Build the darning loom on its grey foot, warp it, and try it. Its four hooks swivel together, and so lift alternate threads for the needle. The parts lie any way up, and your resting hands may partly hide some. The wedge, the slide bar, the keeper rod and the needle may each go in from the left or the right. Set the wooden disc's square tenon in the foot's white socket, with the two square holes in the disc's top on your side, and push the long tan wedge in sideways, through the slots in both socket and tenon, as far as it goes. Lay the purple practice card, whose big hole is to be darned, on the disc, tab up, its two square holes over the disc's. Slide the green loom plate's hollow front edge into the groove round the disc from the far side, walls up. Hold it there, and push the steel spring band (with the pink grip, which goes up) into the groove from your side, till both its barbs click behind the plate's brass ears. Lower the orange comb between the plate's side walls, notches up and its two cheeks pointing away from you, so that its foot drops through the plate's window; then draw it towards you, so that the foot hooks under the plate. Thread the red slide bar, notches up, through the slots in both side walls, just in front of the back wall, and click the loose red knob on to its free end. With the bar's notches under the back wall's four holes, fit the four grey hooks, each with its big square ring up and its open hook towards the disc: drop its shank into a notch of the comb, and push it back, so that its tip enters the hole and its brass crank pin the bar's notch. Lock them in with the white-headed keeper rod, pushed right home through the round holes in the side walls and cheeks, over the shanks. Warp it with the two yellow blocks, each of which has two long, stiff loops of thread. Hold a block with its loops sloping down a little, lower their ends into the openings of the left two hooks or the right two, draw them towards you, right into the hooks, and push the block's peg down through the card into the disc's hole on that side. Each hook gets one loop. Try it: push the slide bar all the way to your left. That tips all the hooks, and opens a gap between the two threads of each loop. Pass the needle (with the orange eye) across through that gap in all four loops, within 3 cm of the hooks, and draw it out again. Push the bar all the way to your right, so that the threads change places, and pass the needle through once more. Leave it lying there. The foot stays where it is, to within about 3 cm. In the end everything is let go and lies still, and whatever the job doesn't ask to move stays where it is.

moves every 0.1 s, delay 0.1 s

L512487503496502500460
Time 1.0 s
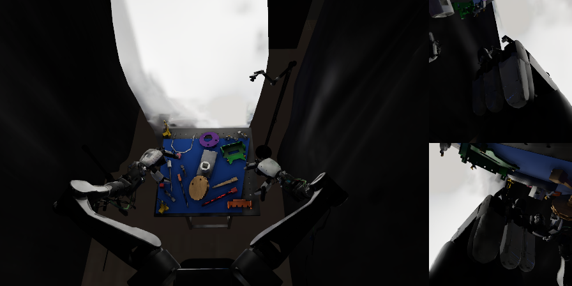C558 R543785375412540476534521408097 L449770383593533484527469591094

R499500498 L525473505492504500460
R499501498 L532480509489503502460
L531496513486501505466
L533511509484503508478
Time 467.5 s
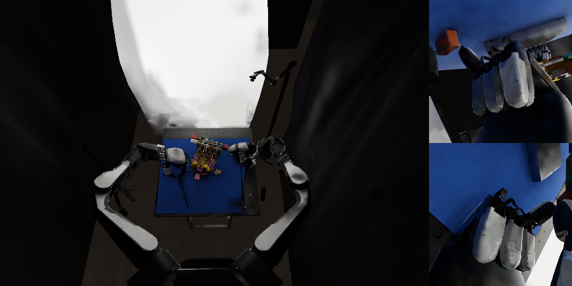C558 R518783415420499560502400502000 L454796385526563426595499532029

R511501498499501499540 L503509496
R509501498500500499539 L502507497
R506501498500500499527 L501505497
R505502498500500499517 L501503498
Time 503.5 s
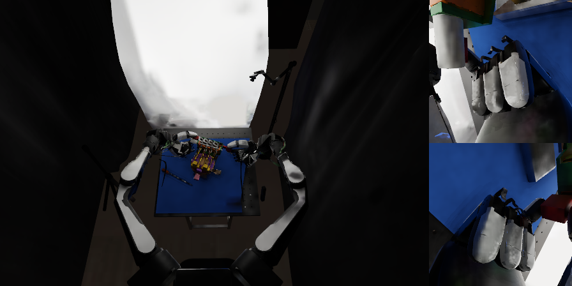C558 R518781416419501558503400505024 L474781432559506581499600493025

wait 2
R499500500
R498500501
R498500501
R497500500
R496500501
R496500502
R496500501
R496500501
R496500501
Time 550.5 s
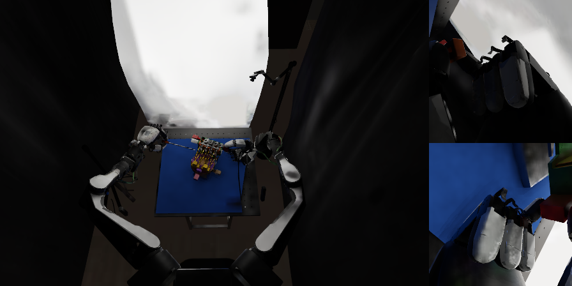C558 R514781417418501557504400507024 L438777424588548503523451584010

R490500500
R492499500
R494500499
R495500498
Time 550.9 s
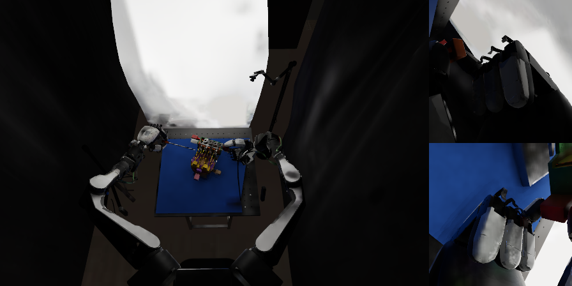C558 R513781418418501558503400506024 L438777424588548503523451584010

R496500498
R496500499
R497500499
R497500499
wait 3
R501500499
R503500499
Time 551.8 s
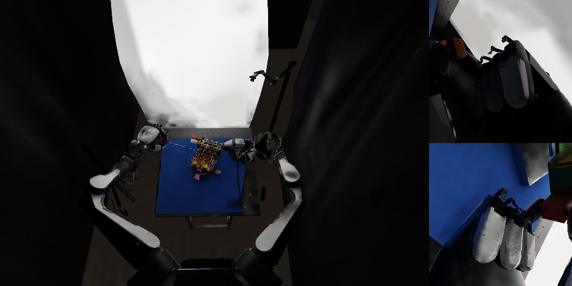C558 R513781418419500558503400506024 L438777424588548503523451584010

R504500498494500502490
R504500498488499503490
R502500497491499503490
R502500497495500501490
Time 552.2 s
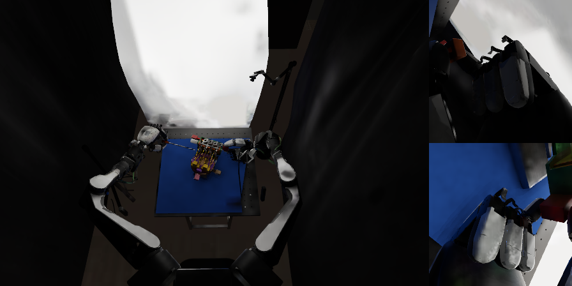C558 R513781418418502557507401513024 L438777424588548503523451584010

R505499499504501498490
R505499498509500496490
R506499497513499495490
R506499497515499495490
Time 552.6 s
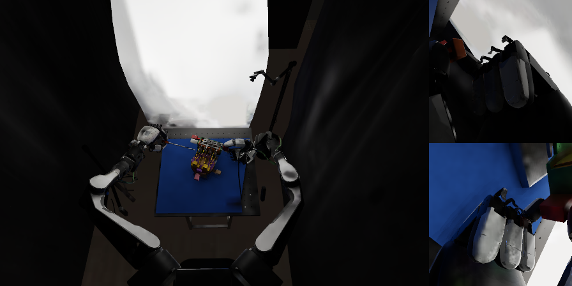C558 R513781418419499558504400504024 L438777424588548503523451584010

R506500497509499496490
R508500497503499497490
R508501497495499500490
R508501497489499502490
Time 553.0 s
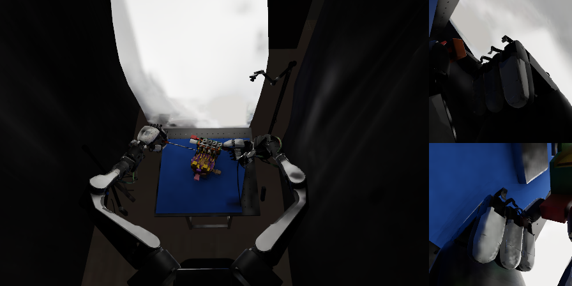C558 R513780418419497559503400498024 L438777424588548503523451584010

R506501497491499501490
R505502498497499499490
R506501498
R505501497
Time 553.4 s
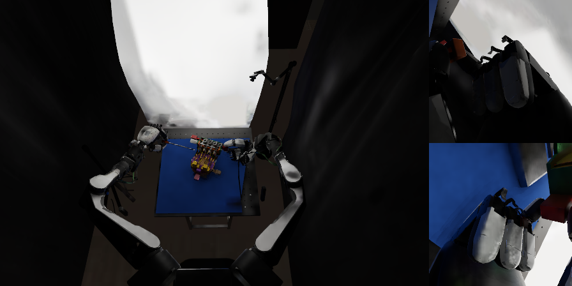C558 R513781418419499559505400505024 L438777424588548503523451584010

R506501498
R507501498
R505500498
R504500498
R504500498
R503501498
R503501499
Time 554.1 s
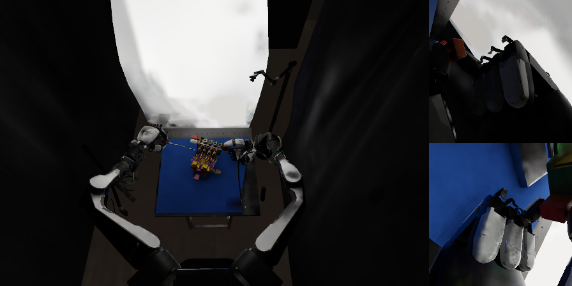C558 R513780417419499558505400505024 L438777424588548503523451584010

R503500500
hold
hold
hold
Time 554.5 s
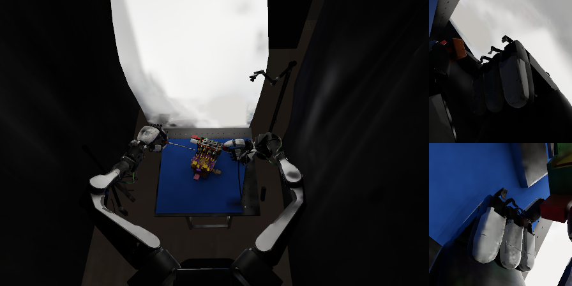C558 R513780417419500558504400505024 L438777424588548503523451584010

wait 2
R501500501493500502490
R502499501486500505490
R501500501489500504490
R500501502495501502490
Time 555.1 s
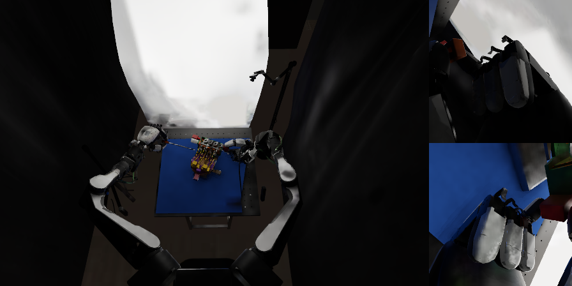C558 R514780417417503556507401515024 L438777424588548503523451584010

R502500502505501498490
R503500502513501496490
R504499503517502495490
R504498502518502495490
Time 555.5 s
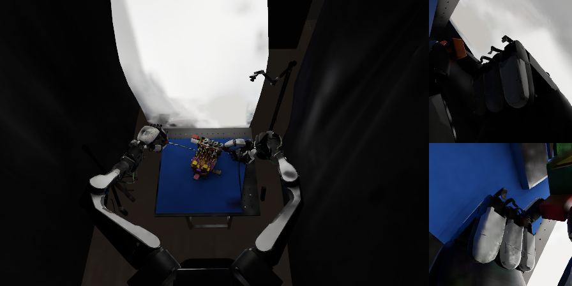C558 R514780417418500557504400505024 L438777424588548503523451584010

R504499502512501497490
R504499502505501499490
R502500503495501502490
R501500503488501504490
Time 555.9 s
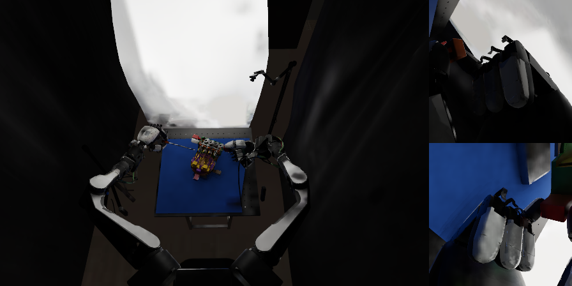C558 R515780416418498556502400499024 L438777424588548503523451584010

R500500505492501503490
R498501506
R498500505
R499500504
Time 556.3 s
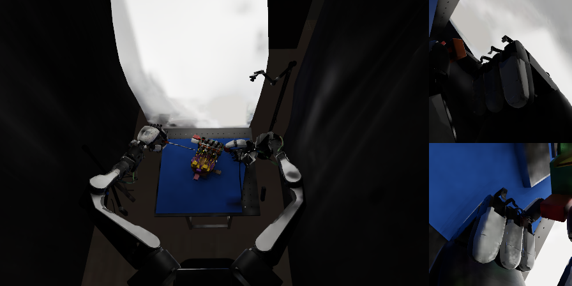C558 R515780416417500556504400506024 L438777424588548503523451584010

R499500504
R499499504
R499500503
R499500503
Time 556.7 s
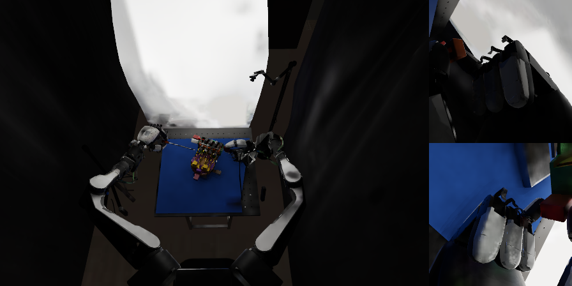C558 R515780416417500556504400506024 L438777424588548503523451584010

R499500502
hold
hold
hold
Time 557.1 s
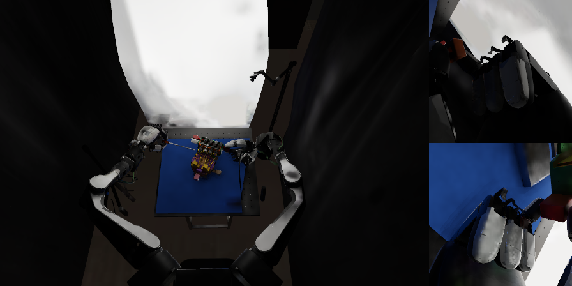C558 R515781417417500556504400506024 L438777424588548503523451584010

R502499499
R503498498
R504498497
R504499496
R504499496
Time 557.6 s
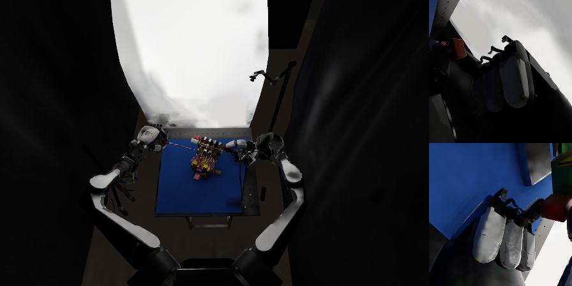C558 R516781416418500557504400505024 L438777424588548503523451584010

R503499497
R502499497
R501499498
R500499498
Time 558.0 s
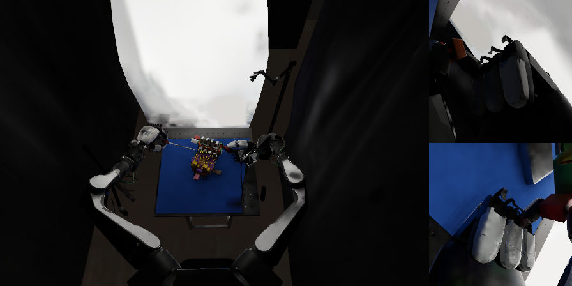C558 R517781416418500557504400505024 L438777424588548503523451584010

R499500498
R499500498
R499500498
hold
R501500498
R503500498
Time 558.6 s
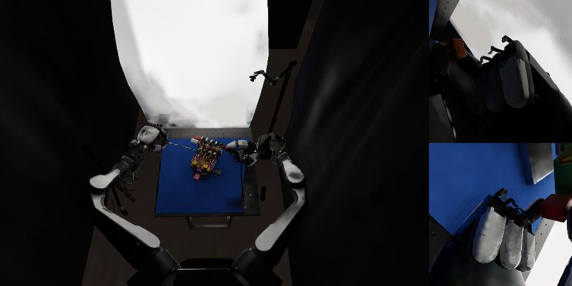C558 R517781416418500557504400505024 L438777424588548503523451584010

R502500499
hold
hold
hold
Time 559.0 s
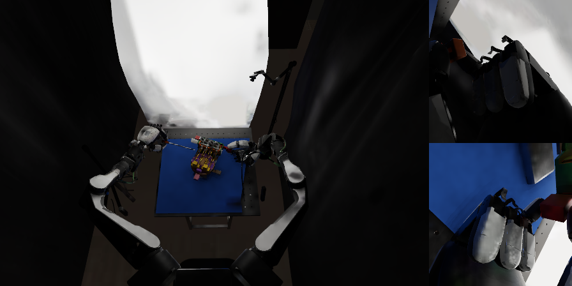C558 R518781415418500557504400506024 L438777424588548503523451584010

hold
R500500499
hold
hold
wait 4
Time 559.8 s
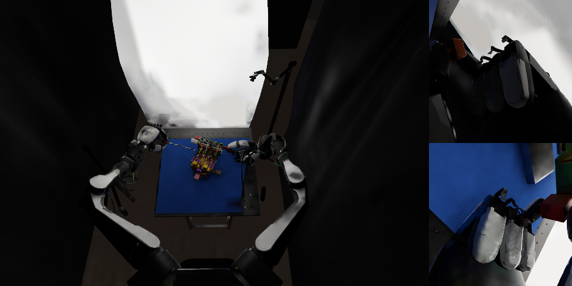C558 R518781415418500557504400506024 L438777424588548503523451584010

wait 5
L499499503500502500494
L497498505501504500494
L494498508502503501494
L496499506
L499500503
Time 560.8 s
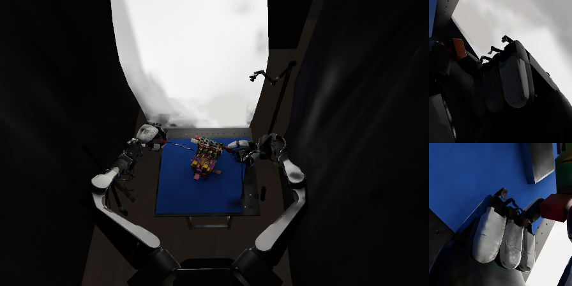C558 R518781415418500557504400506024 L436777426588548500527450583010

L504500500
L506500499
L505500499
L503501499
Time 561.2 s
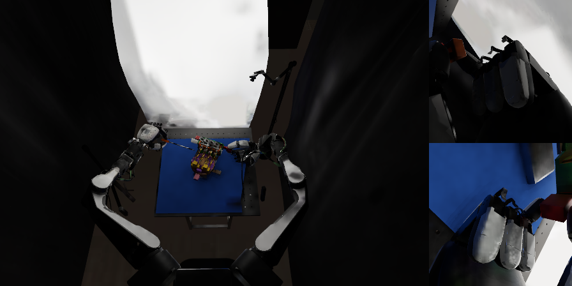C558 R518781415418500557504400506024 L438777425588548500528450582010

hold
hold
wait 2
L500499499
hold
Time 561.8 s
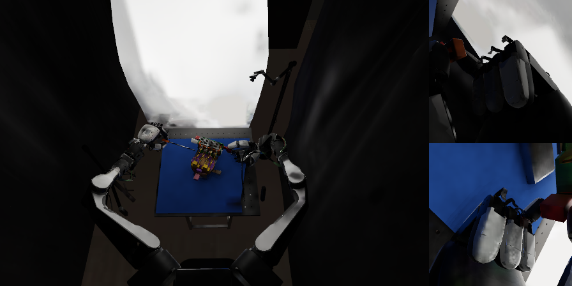C558 R518781415418500557504400506024 L438777425588548500527450582010

L509499496
L517499494
L525498491
L526499490
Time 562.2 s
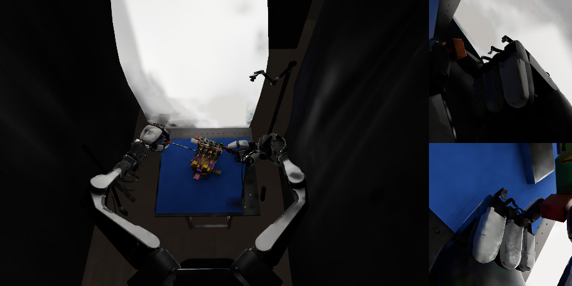C558 R518781415418500557504400506024 L443777423587548501527450583010

L526499490
L525499490
L525499490
L525499490
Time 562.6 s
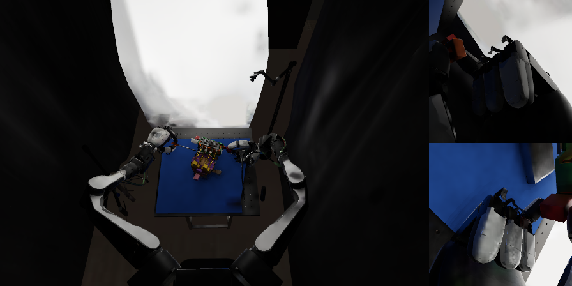C558 R518781415418500557504400506024 L452777420587549501527450582010

L525499490
L525499490
L526499490
L525499491
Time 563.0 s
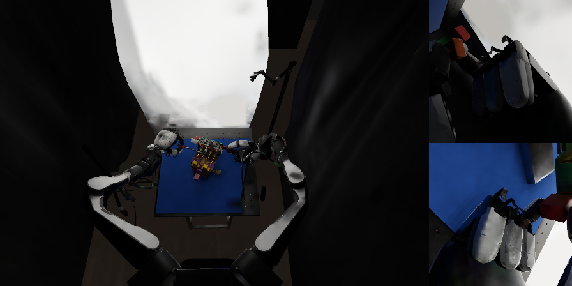C558 R518781415418500557504400506024 L460777416587549501527450582010

L518500493
L516500494
L514500495
L514499496
